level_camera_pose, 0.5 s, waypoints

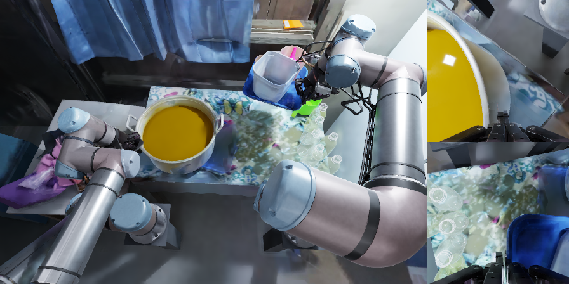R 318 671 557, -15 99 5, -93 -16 32, 5. L -317 802 424, 29 94 19, -77 34 -54, 0. Camera 969, -2 87 50, 100 2 0
R580668389485599505407484532005 L421700356529594519423534446000

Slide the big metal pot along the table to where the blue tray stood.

R580668389485599505407484533000 L429698361529594520423535448000
